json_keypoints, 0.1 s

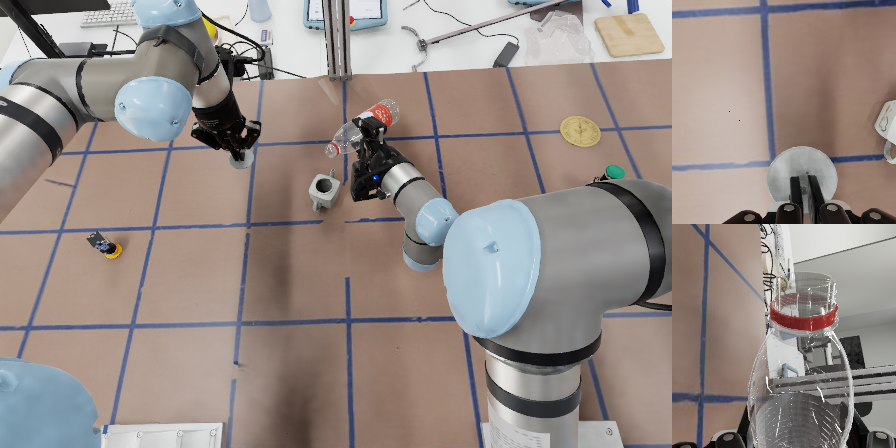R 701 -33 148, 86 45 -25, 31 -7 95, 61. L 613 207 212, 0 0 -100, -5 -100 0, 8. Camera 179 -16 810, 41 4 -91, -1 -100 -5
{"right": {"points": [598.4, -87.2, 177.4, 689.0, -30.3, 109.6, 713.7, -35.6, 186.2]}, "left": {"points": [613.1, 207.5, 331.8, 612.1, 193.1, 211.9, 613.4, 221.4, 211.8]}}

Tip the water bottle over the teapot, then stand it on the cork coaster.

{"right": {"points": [592.8, -97.9, 221.1, 693.0, -45.7, 164.0, 715.1, -69.6, 237.7]}, "left": {"points": [613.0, 207.4, 332.0, 612.3, 197.1, 212.1, 613.2, 217.3, 212.0]}}
